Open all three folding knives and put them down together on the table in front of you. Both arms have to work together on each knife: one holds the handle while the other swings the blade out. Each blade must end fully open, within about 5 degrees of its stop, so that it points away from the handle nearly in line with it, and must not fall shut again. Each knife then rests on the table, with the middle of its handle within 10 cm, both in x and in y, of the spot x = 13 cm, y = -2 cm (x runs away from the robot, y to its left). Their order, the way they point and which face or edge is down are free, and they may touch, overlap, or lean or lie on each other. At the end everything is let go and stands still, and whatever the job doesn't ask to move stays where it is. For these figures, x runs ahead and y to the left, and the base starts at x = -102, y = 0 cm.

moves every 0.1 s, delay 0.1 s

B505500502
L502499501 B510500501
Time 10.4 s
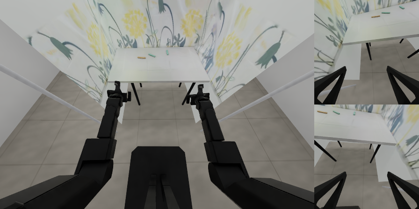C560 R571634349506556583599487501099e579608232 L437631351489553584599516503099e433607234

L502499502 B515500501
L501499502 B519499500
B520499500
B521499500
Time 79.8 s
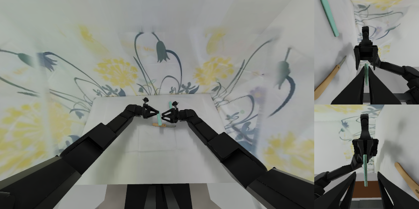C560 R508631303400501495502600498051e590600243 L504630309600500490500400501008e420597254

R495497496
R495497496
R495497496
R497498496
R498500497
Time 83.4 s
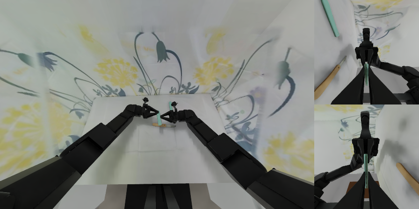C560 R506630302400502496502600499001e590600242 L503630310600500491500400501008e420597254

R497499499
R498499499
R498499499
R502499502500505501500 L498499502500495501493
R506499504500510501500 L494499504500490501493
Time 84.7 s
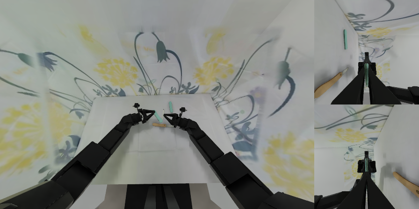C560 R512631306413502550501600497000e588603219 L496631311590501543500400501008e418601230

R509498498501518500500 L486496504501481500493
R508497497501518499500 L487495504501480500493
R506497496501517500500 L487495504501480501493
R504497495501516500500 L487495504501480500493
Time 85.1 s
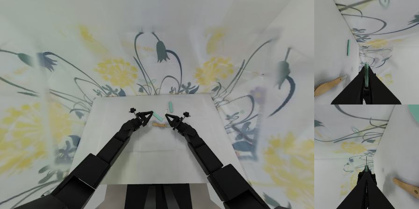C560 R515630307431503572501600498000e581604207 L493631311575501566500400501008e421603218

R502498495500517500500e472501472 L488496503501480500493
R500498494500517500500e469501473 L489496503501480500493
R498498493501517501500 L490496503500480500493
R496498493501516500500 L492496503500480500493e530504477
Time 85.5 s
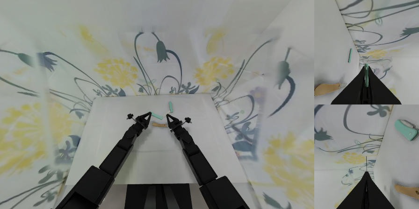C560 R517630306454503589501600498000e570605198 L490631310554501584500400502008e429604207

R494499494500515500500 L495496502500482500493e532504479
R492499494500514501500 L496497500500482499493
R492500495500511500500 L499496500501487500493
R492502496500508500500e495501501 L501498500500490500493
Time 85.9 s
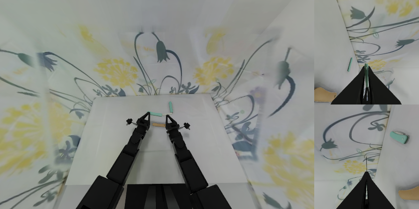C560 R517629305477502597501600498000e560604193 L487630310531501595500400501008e439605200

R493504496e506501504 L501499500500495500493
R491504497500496499500
R494503499500496499500
R495503499500497499500
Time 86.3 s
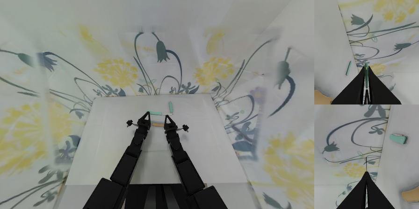C560 R516629305482502598501600498000e558604192 L487629310526501597500400501008e442605198

R495503499500497499500
R495503499500497499500
R496502499
R496502499
R497502499
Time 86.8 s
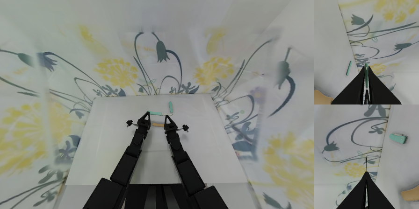C560 R516629305481502598501600498000e558604192 L487629310526501597500400501008e442605198

R497502499
R497502500
R497502499
R497502499
R497502499
R497502499
R498502499
R498502499
R498502499 L502500500
R497502499500501500500
R497502498500504500500
R496502497499505500500
R496501498499505501500e502501504
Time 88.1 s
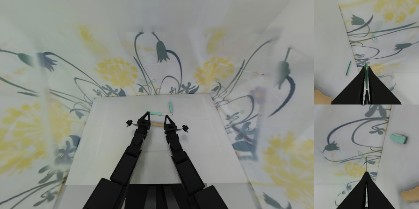C560 R515629305484501599502600499000e559604193 L486629310526501597500400501008e442605198

R496501498499504501526e508502506 L503500500
R495501498500500500526 L503500500
R503501497498499495540 L502500499
R513502497496499490527 Le494500503
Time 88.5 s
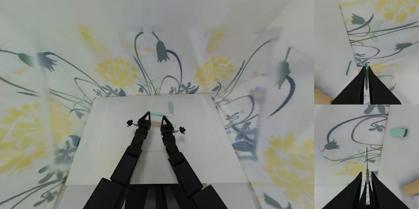C560 R511630302483504598502600496034e561604193 L488629310526501596500400501008e442605198

R520495495497498489515e525496494 L500505495493499501493e496498495
R524491493497497488500e531494492 L502509490486499502493
R525488504497496487500 L501501484486496501493
R524482517497497488500 L505501479486496500493
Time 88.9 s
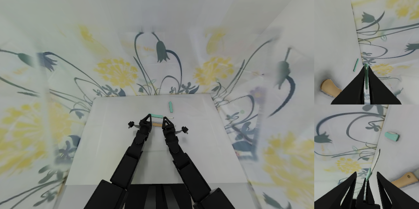C560 R514632299476517596520597488048e567604193 L488636307524521595504402520008e444604195

R521478529499498489500 L511506476485496500493
R522475537501497488500 L511510475485496500493
R518472532504500494500 L508508481491498500493e500497491
R517468534505500494500 L506520478488499501493e497497493
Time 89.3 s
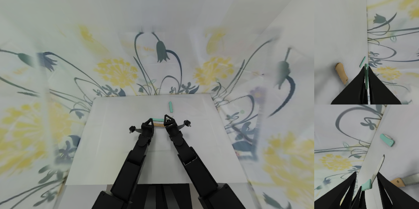C560 R517632305470530591536592482050e572604198 L493636301519535592500406535008e448603190

R515472537502499491500 L504537470480500504493
R515463549506497490500 L502539471477498504493
R520455557508498490500 L503541470476497503492
R521452549511501495500 L497537473482499503491e495499498
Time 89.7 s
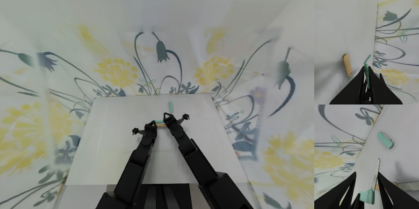C560 R517638310466548581551581473050e575606207 L497641298517552583500415553012e452604191

R521453550513502495500 L493538473480499504489e492500501
R521465547508499491500 L491543470475501507487
R522471550508498489500 L494539473474500506485
R523477548508498489500e511498540 L496533475474498504483
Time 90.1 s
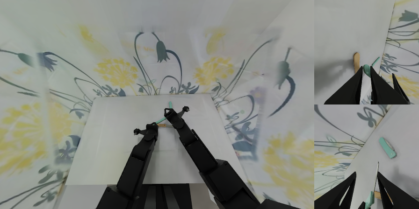C560 R520634321466551579562575478050e578606219 L496649294512572568502431573018e455605195

R517491531503497489500 L498523483480497502483
R518515511496497488500 L497508501487496502490e507505519
R518526502493496487500 L496506503492498501491e495505518
R520521506494497486500 L492506504498500502491
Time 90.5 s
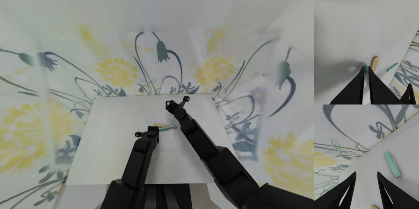C560 R522635327466556576574566484050e582605230 L497655290510585551500449586008e459606199

R517512510497497487500 L491508498499500502492
R514511508497496488500 L492509496498500503493
R516514504495496487500 L492507494498500503519
R517512505496496487500 L492505493498500502519e483501502
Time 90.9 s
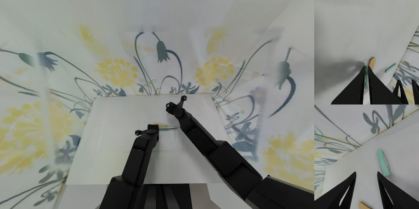C560 R524641326470567568585551487050e586603237 L497655290510585551500449586010e458607201

R515509507496496488500 L492499491498500502515e482500499
R515508507496497488500 L488492492500501504500
R514507508497497487500 L490479494502501500500
R514507507496496487500 L491471491502503499500
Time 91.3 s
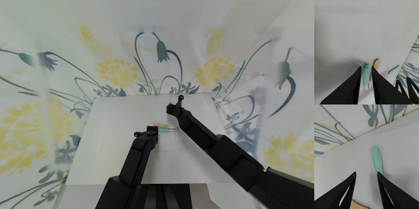C560 R525645326476577559593535492050e589600245 L495653286509587548502452588024e453607200

R514506507496496488500 L487472493503507499500
R515504509497496488500 L486474497505510497500e462498502
R513502508499499493500 L486483500504507499500e468498503
R512501509499499493500e501496510 L486486502504507501500
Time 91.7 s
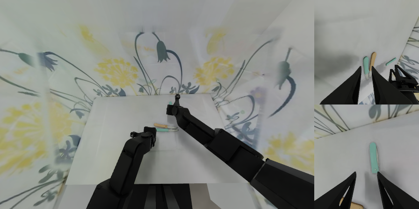C560 R526648325482584552598522499050e590597253 L491646283516586548510450586024e446606199

R512503506497498491500 L493484502503509498500
R510501509499499493500 L491485504504508499500
R510498511500499493500 L487486508505506500500
R511500508499499493500 L493487505504507498500
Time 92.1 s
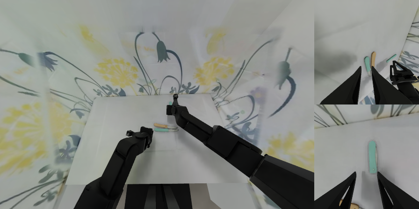C560 R527650324488588546599512504050e589596257 L490643282525585546517449584024e437605201

R511500509499499493500 L492487505504507499500
R512499509500501495500 L492490505503505500500
R511499510500501496500 L494489505503504499500
R511501508499500495500 L495489504503505499500e488498505
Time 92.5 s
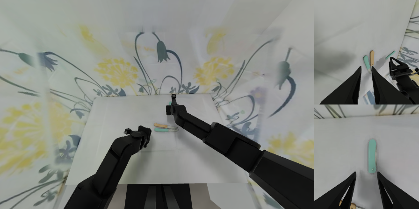C560 R527652324492591542600505508050e589594261 L489641282530584546522447582024e431604203

R511499510500500495500 L492490505503505500500e488497505
R510497510502502497500 L494491506503502500500
R509496509503502499500 L494492506
R508497508502502500500 L495494505
